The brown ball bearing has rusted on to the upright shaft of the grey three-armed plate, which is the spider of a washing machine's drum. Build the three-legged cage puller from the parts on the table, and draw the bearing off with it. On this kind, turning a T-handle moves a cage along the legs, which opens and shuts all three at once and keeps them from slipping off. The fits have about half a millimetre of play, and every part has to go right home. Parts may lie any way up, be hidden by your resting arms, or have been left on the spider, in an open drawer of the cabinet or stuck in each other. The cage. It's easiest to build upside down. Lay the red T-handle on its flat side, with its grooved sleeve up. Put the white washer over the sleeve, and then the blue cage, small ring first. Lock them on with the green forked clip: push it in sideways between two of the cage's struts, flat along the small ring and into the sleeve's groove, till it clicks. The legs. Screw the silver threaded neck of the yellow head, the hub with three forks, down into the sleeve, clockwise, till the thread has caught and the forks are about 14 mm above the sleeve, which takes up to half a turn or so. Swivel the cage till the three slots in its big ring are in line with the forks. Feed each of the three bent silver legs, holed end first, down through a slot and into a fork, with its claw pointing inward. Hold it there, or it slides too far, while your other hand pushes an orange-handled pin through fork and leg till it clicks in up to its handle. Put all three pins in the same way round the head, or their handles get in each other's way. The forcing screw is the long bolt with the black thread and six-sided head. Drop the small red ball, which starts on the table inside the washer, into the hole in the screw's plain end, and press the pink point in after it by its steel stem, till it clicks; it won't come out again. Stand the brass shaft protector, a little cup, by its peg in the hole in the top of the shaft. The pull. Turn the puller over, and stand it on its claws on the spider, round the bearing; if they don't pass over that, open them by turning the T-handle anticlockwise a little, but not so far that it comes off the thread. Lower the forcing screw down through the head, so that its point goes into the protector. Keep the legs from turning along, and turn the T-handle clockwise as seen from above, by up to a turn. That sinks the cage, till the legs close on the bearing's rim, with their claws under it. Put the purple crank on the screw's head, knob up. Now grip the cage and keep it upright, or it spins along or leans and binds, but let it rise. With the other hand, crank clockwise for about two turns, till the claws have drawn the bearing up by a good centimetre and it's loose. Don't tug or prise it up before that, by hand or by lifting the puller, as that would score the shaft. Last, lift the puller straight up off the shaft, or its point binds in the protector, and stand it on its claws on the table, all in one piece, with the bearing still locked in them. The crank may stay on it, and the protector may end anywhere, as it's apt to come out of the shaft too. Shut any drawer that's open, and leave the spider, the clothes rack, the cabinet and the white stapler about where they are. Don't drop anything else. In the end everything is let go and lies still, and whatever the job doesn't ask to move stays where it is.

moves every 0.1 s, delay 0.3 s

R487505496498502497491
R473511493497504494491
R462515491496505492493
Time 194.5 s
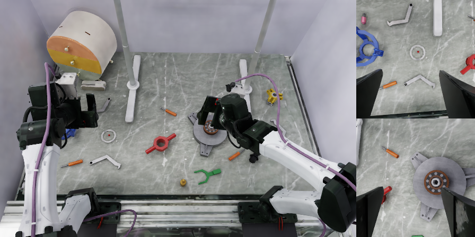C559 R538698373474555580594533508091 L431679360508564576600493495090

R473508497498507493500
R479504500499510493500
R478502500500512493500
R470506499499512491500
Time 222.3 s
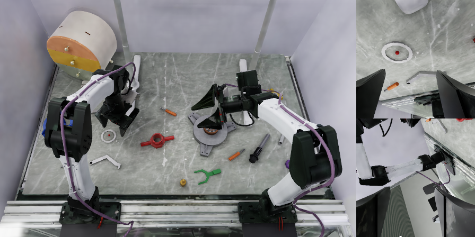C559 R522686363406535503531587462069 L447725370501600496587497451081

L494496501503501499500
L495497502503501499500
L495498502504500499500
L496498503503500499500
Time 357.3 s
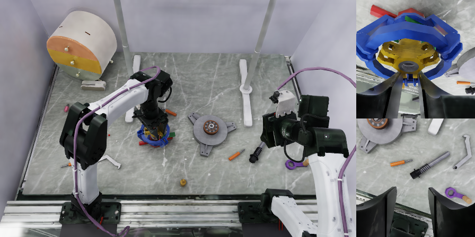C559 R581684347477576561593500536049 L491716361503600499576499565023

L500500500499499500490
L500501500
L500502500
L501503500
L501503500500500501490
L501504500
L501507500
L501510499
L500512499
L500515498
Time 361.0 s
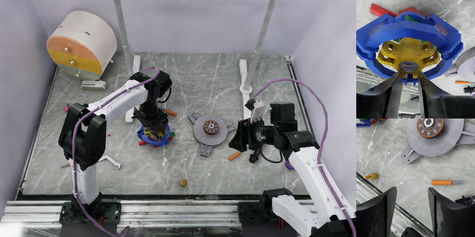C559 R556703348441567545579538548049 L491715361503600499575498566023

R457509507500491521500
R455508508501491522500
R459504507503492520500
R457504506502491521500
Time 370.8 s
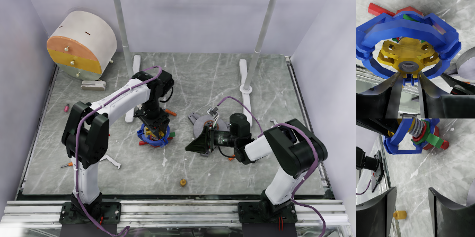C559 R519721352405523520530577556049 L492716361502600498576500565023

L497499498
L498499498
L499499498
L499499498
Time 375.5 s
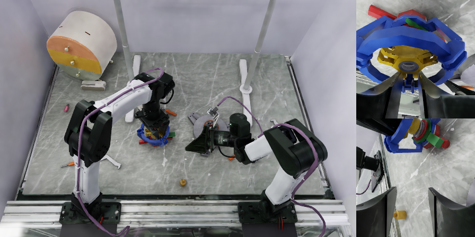C559 R519721352405523520530577556049 L491719361500600497577502564023

L499492498
L499493498
L499493498
L499493498
L500493498
L500495499
L501497500
L501499500
hold
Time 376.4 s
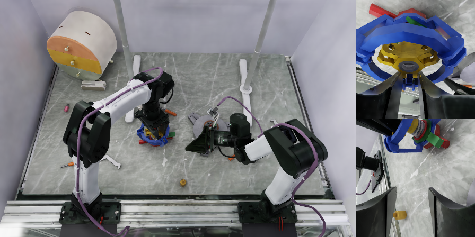C559 R519721352405523520530577556049 L491718361501600498577501564023

hold
hold
L500503501
L500505501
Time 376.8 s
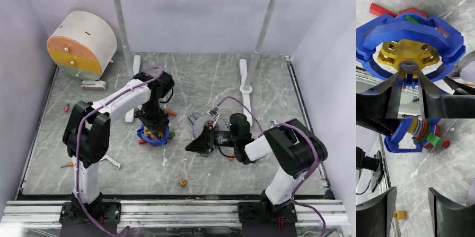C559 R519721352405523520530577556049 L491717361501600498577501564023

L500507501
L499509500
L499510499
L499512499
L499514499
L499515499
L499515499
L499515499
L499514499
L499512499
L499511499
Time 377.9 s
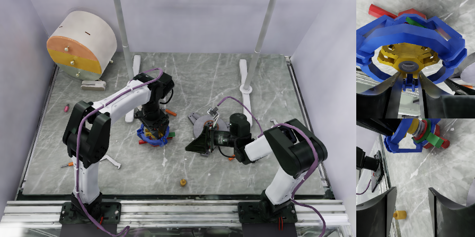C559 R519721352405523520530577556049 L491718361501600498577501564023

L499511499
L499511499
L499509500
L499507500
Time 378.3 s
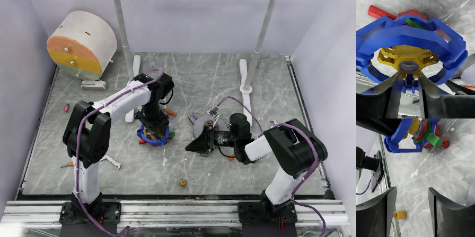C559 R519721352405523520530577556049 L491719361501600498577501564023

L499504500
L499504500
L499503500
L499503500
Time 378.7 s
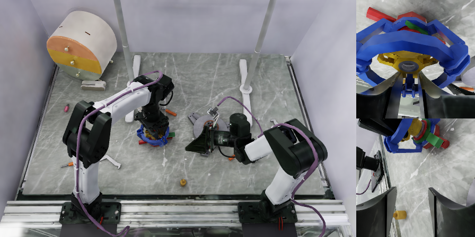C559 R519721352405523520530577556049 L491721360501600498577501564023

L499503500
L500503500
L500502499
hold
hold
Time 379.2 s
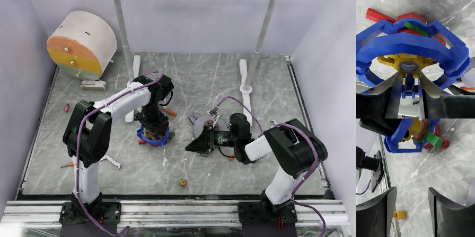C559 R519721352405523520530577556049 L491721361501600497577501564023

hold
L500500499500500501514
hold
hold
L499500500500500501491
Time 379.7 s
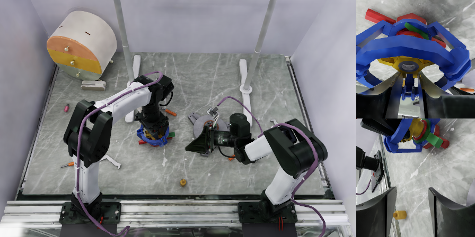C559 R519721352405523520530577556049 L491722361501600497577501564023

L499500500500500501489
L499500500500500501492
hold
hold
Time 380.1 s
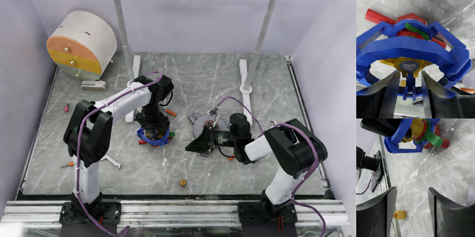C559 R519721352405523520530577556049 L491722361501600497577501564030

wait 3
L499499501502499501500
L499499502504498501500
L498499502504507501500
L495499500503515501500
L494499499503523501500
L494499499503528500500
L495499499502531500500
L495499500502532500500
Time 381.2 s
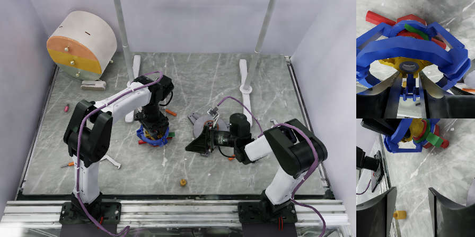C559 R519721352405523520530577556049 L490722361500600498580501560026

L496499500502533500500
L496500500502533500500
L497500501502533500500
L497500501501533499500
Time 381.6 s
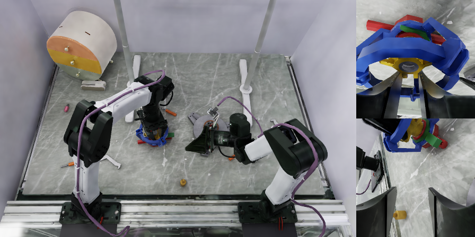C559 R519721352405523520530577556049 L488722360500600498593501538026

L497500502501534499500
L497500502501534499500
L498499503501534499500
L498499503501533499500
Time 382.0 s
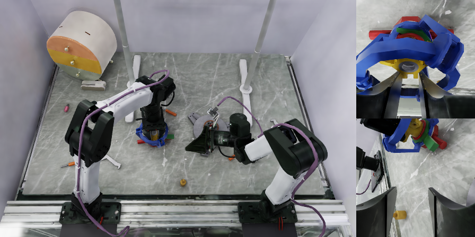C559 R519721352405523520530577556049 L487722360500600499600500510026

L498499504501533499500
L498499504501533499500
L499498504501533499500
L499498505501533498500
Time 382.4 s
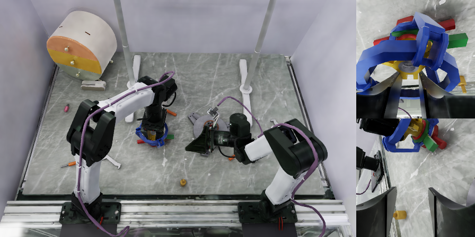C559 R519721352405523520530577556049 L485722360500600498598500481026

L500499505501534498500
L500499506501534498500
L501499506501534498500
L501499506501533498500
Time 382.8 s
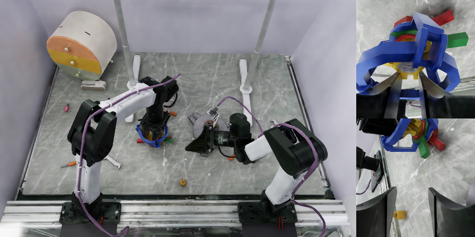C559 R519721352405523520530577556049 L483722360499600498587500451026

L502499506501533498500
L502499506501533498500
L503499506500533498500
L503500506500534497500
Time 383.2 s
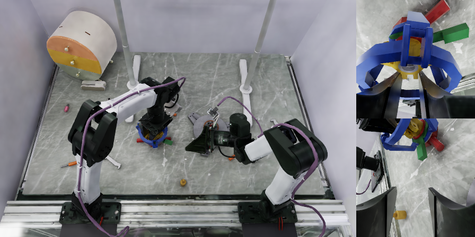C559 R519721352405523520530577556049 L482722361499600498572499430026

L503500506500534497500
L504500506500534497500
L504500505500533497500
L505500505500533497500
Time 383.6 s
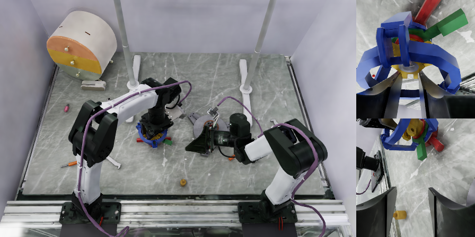C559 R519721352405523520530577556049 L481722363499600498549498413026

L505501504500533497500
L505500504500534497500
L506500503501525497500
L507498503501517496500
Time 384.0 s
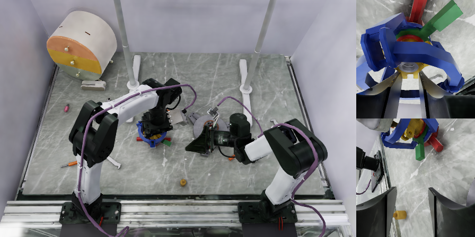C559 R519721352405523520530577556049 L481722365498600497522497402026

L507498502502510496500
L508498501502506495500
L508498500502504495500
L508497500502503495500
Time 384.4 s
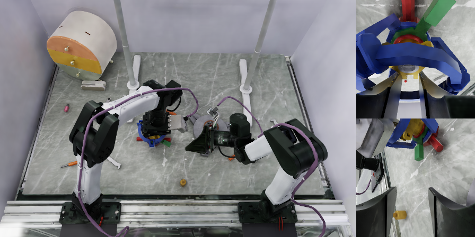C559 R519721352405523520530577556049 L480723365496600496501496400026

L508497501502502495500
L508497501501502495500
L508497501501501496500
L507497500501500496500
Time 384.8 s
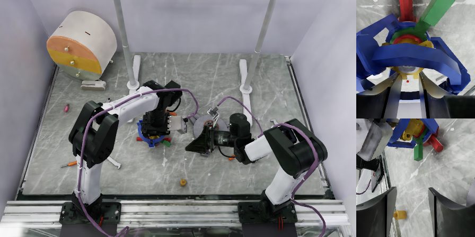C559 R519721352405523520530577556049 L480723365496600496498496400026

L506498500
L503498499
hold
hold
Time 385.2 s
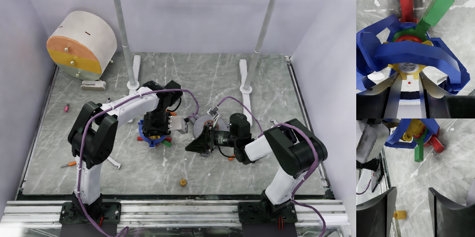C559 R519721352405523520530577556049 L481723366499600498496498400026

hold
hold
hold
hold
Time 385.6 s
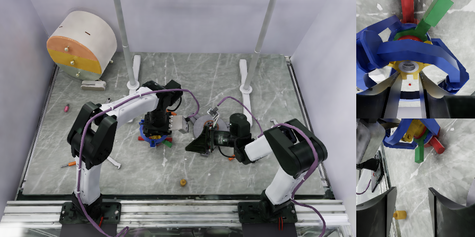C559 R519721352405523520530577556049 L482723366501600498496498400026

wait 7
L499500501499506501500
L499499503499511501500
L499499504499516501500
L500499505500519501500
L501499506500520500500
L501499506500521500500
L501500505500522500500
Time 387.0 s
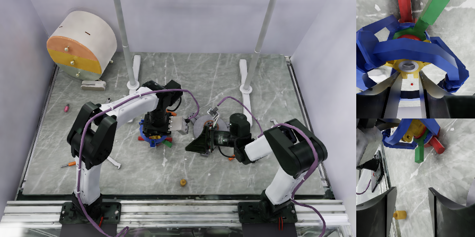C559 R519721352405523520530577556049 L482723366500600497490497401026

L501500505500523500500
L501500504500523500500
L502501504501523500500
L502501504501523500500
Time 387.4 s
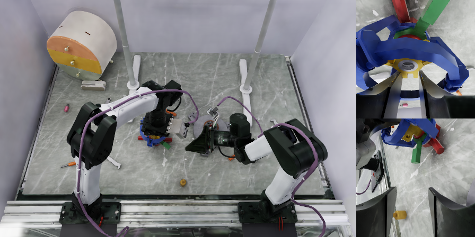C559 R519721352405523520530577556049 L482722367500600497473497404026

L503501505501523500500
L503501505501518500500
L503502505501512500500
L502502503501508500500
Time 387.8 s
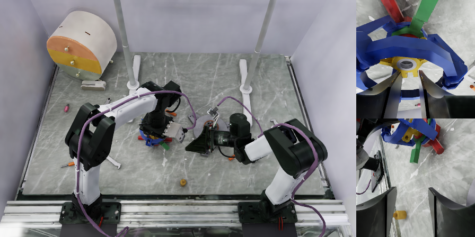C559 R519721352405523520530577556049 L482722367500600496456497410026

L502502503501505500500
L502502503501504500500
L502502503501504500500
L502502503501503500500
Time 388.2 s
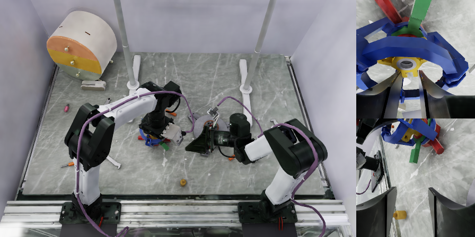C559 R519721352405523520530577556049 L482722368500600496448497415026

L502501502
L501501501
hold
hold
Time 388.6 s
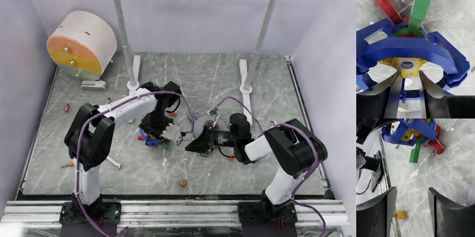C559 R519721352405523520530577556049 L483722368500600497446497416026

hold
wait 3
R514500503497503495489
R529501506493507490489
R532500506492507489492
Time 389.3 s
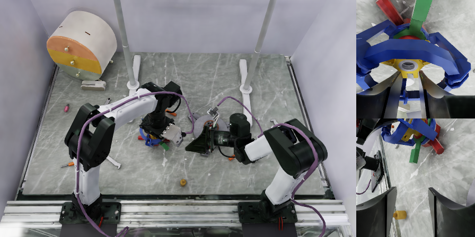C559 R519721352405523520530577556049 L483722368500600497445498417026

R539499508491509488500 L499492500
R541504506488509486500 L499482500
R537507503487507486500 L500479500
R539505502487508486500 L500465501
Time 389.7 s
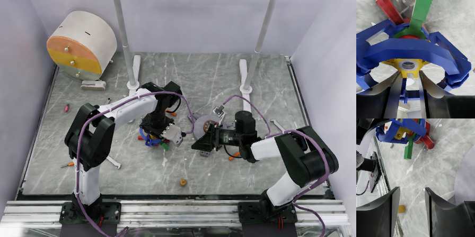C559 R525720354408530524538577551039 L483722368500600497445498417026

R540505501487507485500 L500456500
R539505500487507486500 L499454498
R542504501487508485500 L497466496
R544503499486508485500 L495480493
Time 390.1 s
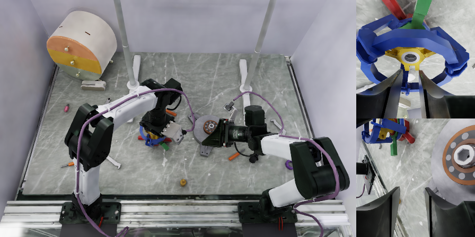C559 R536721357414543529552576540039 L484718369500600498445498417026

R539502497487507487500 L495489492498500502500
R541501498487508486500 L497491495
R543501497486508485500 L499491498
R538501497487507487500 L499491499
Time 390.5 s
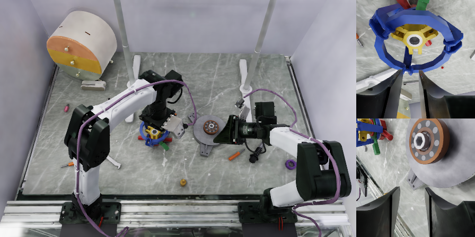C559 R548722360424557531565572526039 L484710370500600498445498417026

R541502498486508486500 L500491499
R543504495485508486500 L500493499
R538504495486507487500 L500495499
R541502497486508487500 L500498500
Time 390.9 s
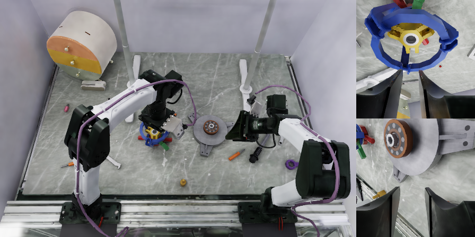C559 R560721363435569533575565514039 L484709369499600497445497417026

R543502496485508486500
R538501496486508488500
R542500496486509487500
R543500495485509486500
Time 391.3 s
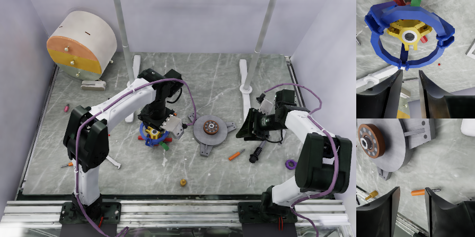C559 R572722364447579530583555501039 L483707369499600497444497417026

R538500495486508488500
R541500496485509487500
R543500495484509486500
R538499494486508488500
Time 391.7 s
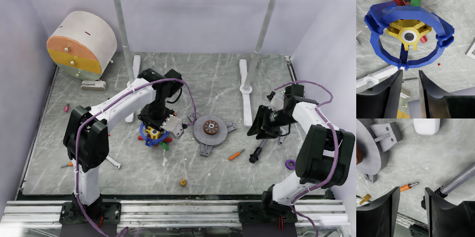C559 R584722366460588526589544488039 L483707368499600497445497417026

R542498495485510487500
R544498493484511486500
R539497494485510488500
R538498493486510488500
